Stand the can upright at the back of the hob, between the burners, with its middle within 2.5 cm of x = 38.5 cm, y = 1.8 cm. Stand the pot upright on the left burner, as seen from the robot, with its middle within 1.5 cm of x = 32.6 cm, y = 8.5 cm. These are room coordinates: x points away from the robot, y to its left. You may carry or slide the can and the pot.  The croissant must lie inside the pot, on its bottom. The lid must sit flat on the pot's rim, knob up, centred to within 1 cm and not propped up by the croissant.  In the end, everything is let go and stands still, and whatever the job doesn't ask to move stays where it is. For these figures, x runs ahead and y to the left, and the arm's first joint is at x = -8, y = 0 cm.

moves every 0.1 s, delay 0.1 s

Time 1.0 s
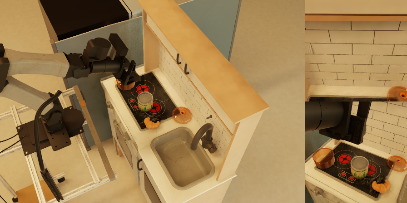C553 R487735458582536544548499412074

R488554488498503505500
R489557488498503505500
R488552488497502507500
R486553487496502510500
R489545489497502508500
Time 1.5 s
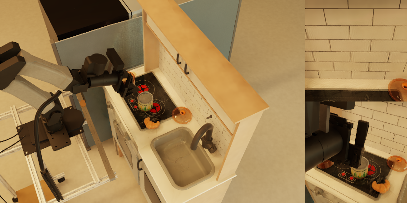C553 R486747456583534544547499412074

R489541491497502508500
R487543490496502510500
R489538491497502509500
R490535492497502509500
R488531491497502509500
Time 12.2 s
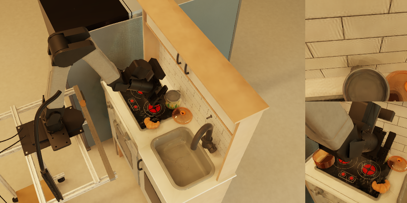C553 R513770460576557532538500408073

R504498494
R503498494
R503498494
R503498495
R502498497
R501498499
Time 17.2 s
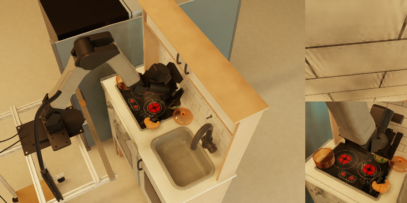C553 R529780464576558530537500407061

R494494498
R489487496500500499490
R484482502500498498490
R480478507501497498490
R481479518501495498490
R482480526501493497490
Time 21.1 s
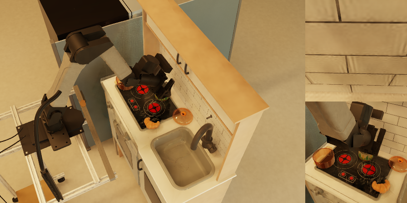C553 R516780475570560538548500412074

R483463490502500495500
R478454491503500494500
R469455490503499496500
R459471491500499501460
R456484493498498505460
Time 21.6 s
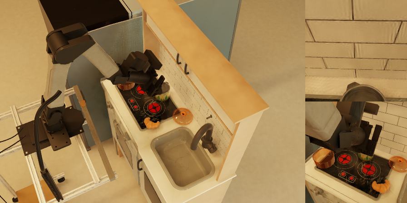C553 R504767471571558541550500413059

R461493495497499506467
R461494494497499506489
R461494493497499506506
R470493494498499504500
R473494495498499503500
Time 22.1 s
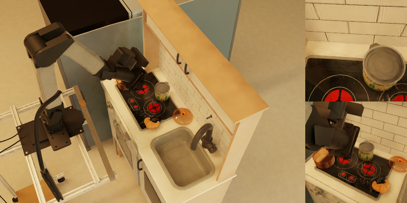C553 R487767470561568540554501416025

R473495495498499503500
R475497495498499503500
R480499498498499502500
R483501500498498502500
R482503500497498503500
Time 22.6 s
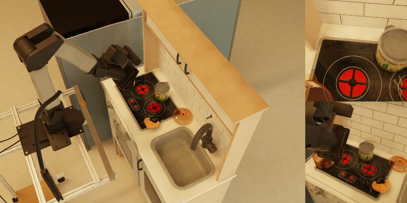C553 R479767471556572541558501418025

R488501498
R493501499499500501500
R497501501499500500500
R497503502498499501500
R497504503
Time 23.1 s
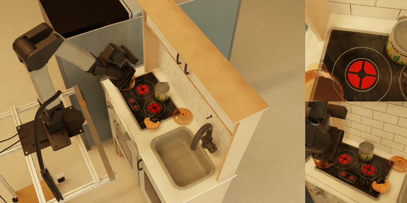C553 R475768472553574541560501420025

R499505504498500502500
R501504505498499501500
R503501504
R503498503
R504497502
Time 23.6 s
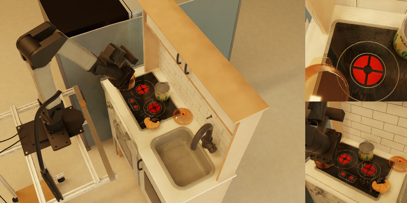C553 R474771473550577540562501421025

R504497502
R504497501
R504497501
R504497501
R502498500
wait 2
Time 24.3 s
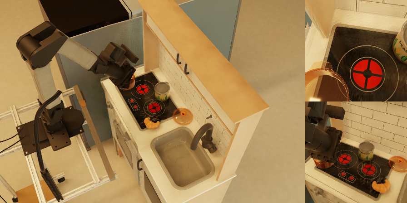C553 R475770474551576540561500421025

hold
hold
R504503509
R509505518499498501500
R511510523499497502500
R512512523499498502500
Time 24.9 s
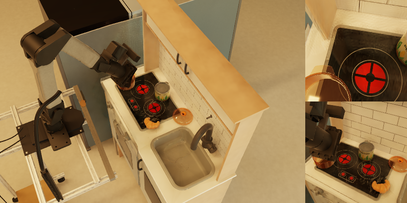C553 R478772478550577539563500422025

R507517515498498503500
R504520510497499504500
R503518505497500504500
R502516504498500503500
R501512503
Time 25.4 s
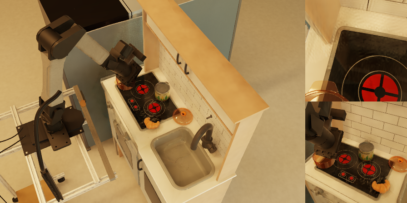C553 R480779482545581536564499423025

R500510502499500502500
R501505502
R501501503
hold
hold
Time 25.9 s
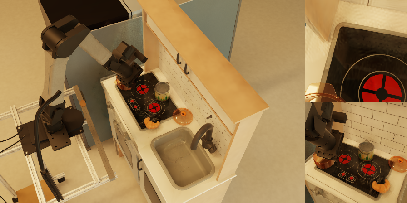C553 R480781482544582535564499423025

hold
hold
R499501501501500501475
R500501501501500501475
R500501501500500500489
hold
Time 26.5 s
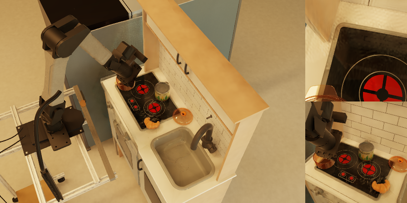C553 R480781482544582536564499423003

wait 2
R498493497501500499497
R497486495503500498497
R506482492503503497497
R516480489504506496497
R527484485503508497497
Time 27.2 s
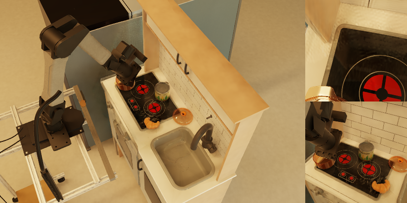C553 R481780482545581536563499423003

R533487482502510498498
R535487485502509498498
R527491491501507498498
R518500491500505500498
R513506490499504502498
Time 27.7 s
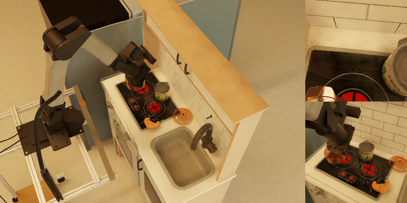C553 R491777478550580533555500417003

R513507490499504502498
R514504491499504501498
R513501493500503500498
R512501493500503500498
R511502493500503501498
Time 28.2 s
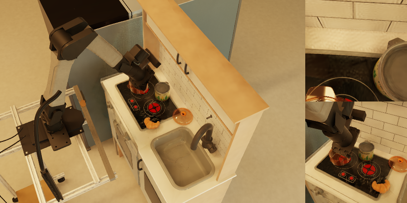C553 R494780476549582530552499415003

R511503492499503501498
R508502493
R506501492
R504501493
R503501492
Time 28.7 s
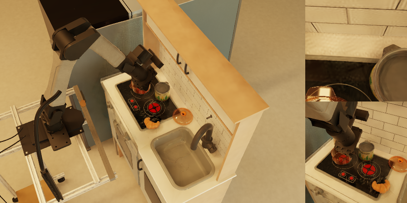C553 R496780477549582529552500414003

R504501492
R503501492
R503501493
R501501495
R500501497
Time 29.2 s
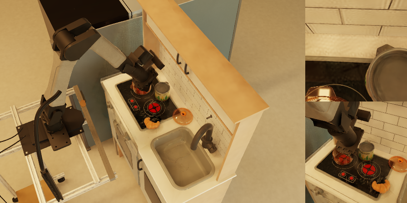C553 R497780475549582529550500413003

hold
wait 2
R500501499500500500516
R500501499500500500516
R500501499500500500514
hold
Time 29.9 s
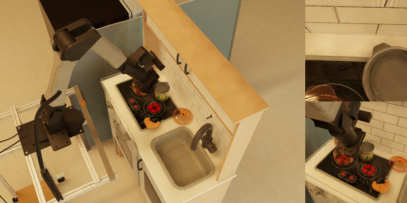C553 R497781474549582528550500413019

R499498501
R499498501
R499499501
R496492500501500499500
R494486498501500498500
R494478498502500496500
R496469499504500494500
R500461502506500491500
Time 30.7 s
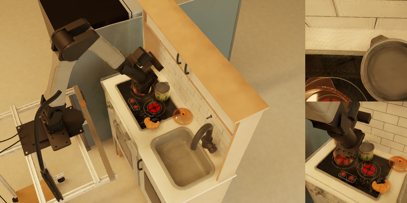C553 R496778473550582528549500413019

R499459502506499491500
R500469490505500492500
R501479477505501492500
R501487464504502493524
R500490458503501493524
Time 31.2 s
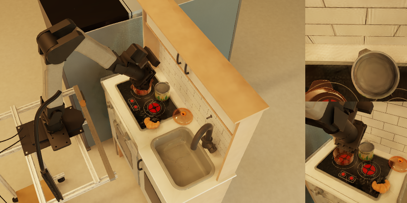C553 R497770466559575530546499411031

R499490474503499494511
R500489479503498494500
R500489481503498494500
R499490483502499495500
R502493486502499496500
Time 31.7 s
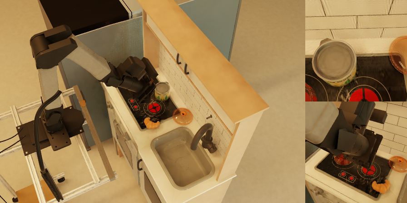C553 R498769453564571529543498410042

R504495490502499497500
R504497490502500497500
R501498494
R500501497501499500500
R501503498
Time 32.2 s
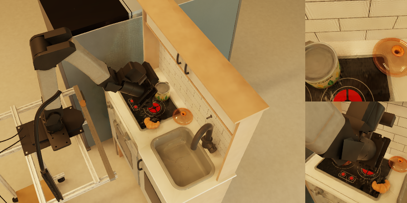C553 R500768449567569528541497409042

R502504498501500501500
R503506498
R505505499501500501500
R507503499501500501500
R507500501
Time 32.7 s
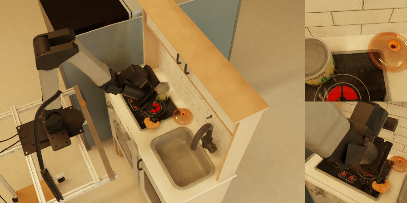C553 R500772447566571526539497408042

R508496503
R506495504
R505495504
R505496504
R505496504
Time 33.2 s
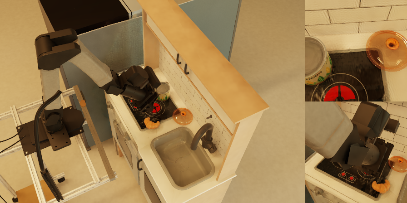C553 R501772447566571526539497408042

R504496504
R503498502
hold
hold
hold
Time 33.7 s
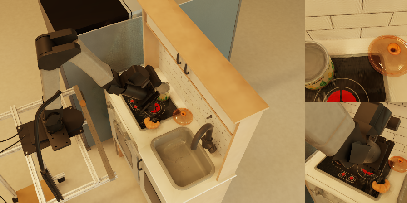C553 R502771448566570528540498408042

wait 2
R504504488500504501500
R507509476499508503500
R509514467499511504500
R509514468499510504500
R506511476499508503500
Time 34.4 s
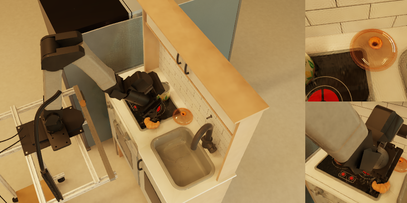C553 R505775439565573521531499405042

R504512484499505503500
R502514489499504504500
R501515491499503504500
R500510493499502503500
R500509496499502502500
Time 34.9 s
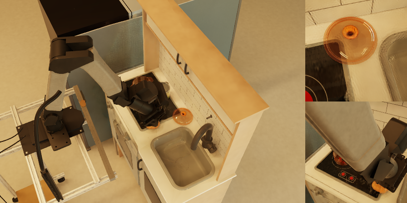C553 R506780434563576516526499403042

R500508498499501502500
R499510499
R499509499499501502500
R500506499
R501505499499501501500
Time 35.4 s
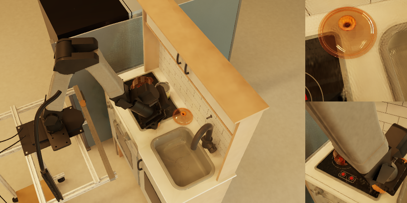C553 R505784433560578516526500403042

R500506499499501502500
R499506499
R499504499
R499502498
R499501499
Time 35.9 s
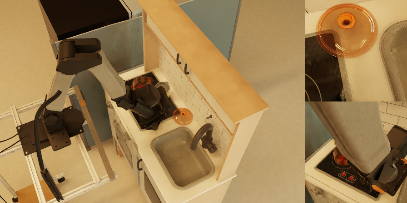C553 R506785433559579516526500403042

R499501499
R498502499
R498502498
R499501499
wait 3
R499501500500500500465
R499501500500500500465
R499501500500500500481
R499500500500500500487
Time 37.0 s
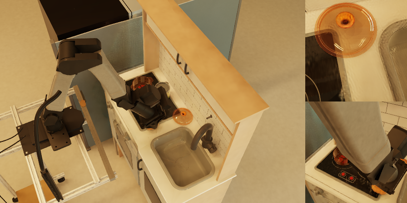C553 R506785433559579515526500403021

R499500500500500500487
R499500500500500500487
R495492500501500498490
R491485500501500497490
R488475504501499495490
R491465510502498492490
R495463522502495491490
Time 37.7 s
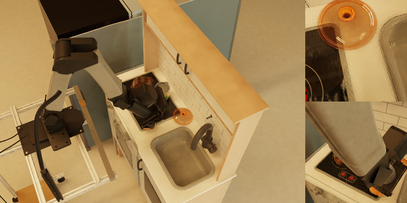C553 R502781433561578515526499403021

R493467534502493492490
R491477533502493495490
R489481533503494497490
R489481534503495497490
R489478538503494496490
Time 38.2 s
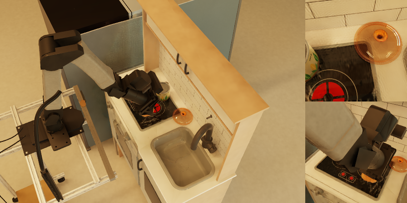C553 R500773446563574523536499407021

R490478541503493496490
R492480542503494496490
R496482537503495497490
R500481539503495497490
R503482542504495497490
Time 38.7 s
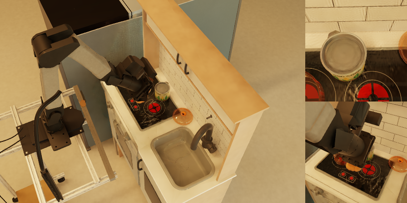C553 R495770460561573531546499411021

R504485534503497497490
R501492532502497499490
R499497528501498500490
R499497525
R500497524502499500490
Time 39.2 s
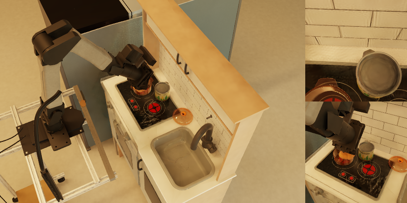C553 R495768473560572536552499414021

R502497521502499500490
R502498521
R501497517501499501490
R502498514
R503499513
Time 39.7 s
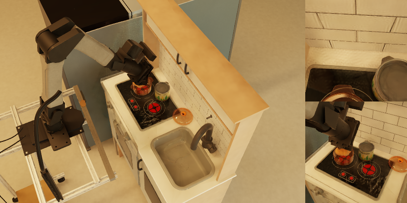C553 R495769478558573536553500415021

R503501513501499500490
R503501512
R504500512
R505499513501499500490
R505498512
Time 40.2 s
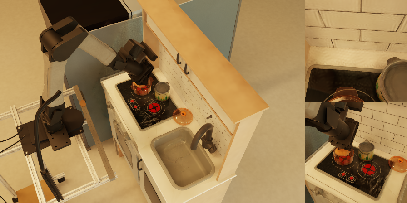C553 R495771480557574536553500415021

R504496510
R501496507
R501496507
R500496507
R500497506
R500498504
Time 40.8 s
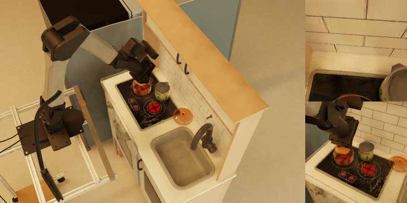C553 R496771482557573537554500416020

hold
hold
hold
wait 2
R499509499499500502490
R499517499498500503490
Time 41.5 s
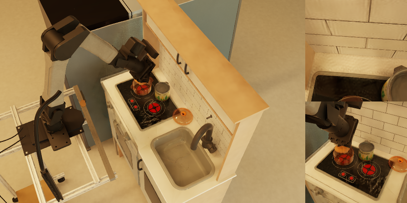C553 R496771483557573537554501416020

R498516499498500503490
R499515500498500503490
R501510501499500502490
R502510501
R500507500499500501490
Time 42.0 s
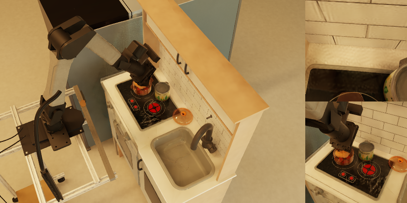C553 R495778482554577534554500416020

R500506501
R502505502499500500490
R502507501499500501490
R502506500
R501505499
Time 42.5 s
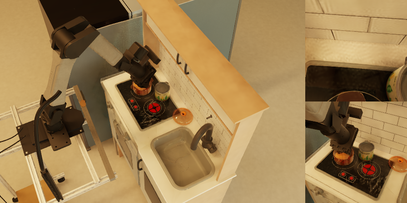C553 R495781482552579533554500416020

R501505499499500501490
R501503500500500500514
R502502500500500500511
R501501499500500500509
hold
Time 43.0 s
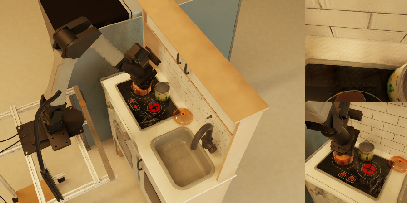C553 R495782482551579532554500416028

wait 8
R501493500501500499500
R501486501502500497500
R501478501503500496500
R501469501504500494500
R501459500506500492500
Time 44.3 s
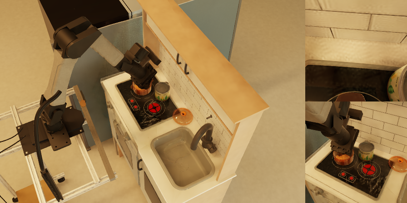C553 R496780483553578533554500416030

R499454499507500491500
R494466485506501492500
R490478471504502493500
R485488459503503495518
R486492452502504495518
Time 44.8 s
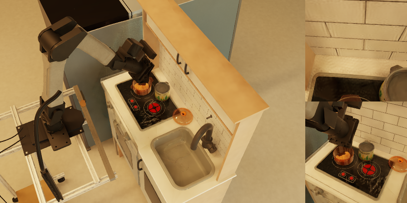C553 R495769478561569538552501414041

R489491464502502495507
R489490468502501494500
R489490470502501494500
R489492473501501495500
R493496476501501496500
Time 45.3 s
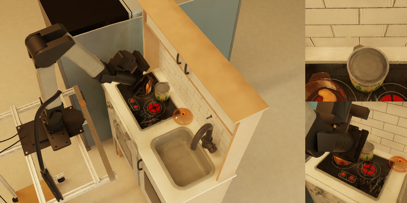C553 R492767464568564536546500411048

R496498479500501497500
R496500479500502498500
R496499486
R498499490500500499500
R500500492499500500500
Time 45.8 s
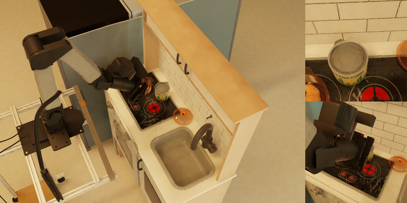C553 R493768458571562534543500410048

R501502492
R502503493499500501500
R501503494
R503504495499500501500
R505503496499501501500
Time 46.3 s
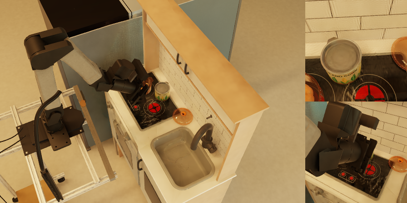C553 R493769456570564532542500409048

R504502497
R504498498
R503497498
R503497498
R502498497
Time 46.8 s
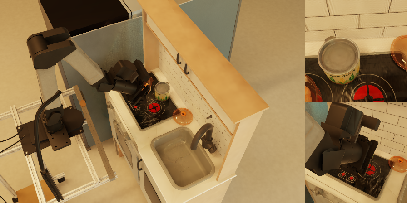C553 R494770456570564532541500409048

R501498497
R501499498
R501498499
R501498499
hold
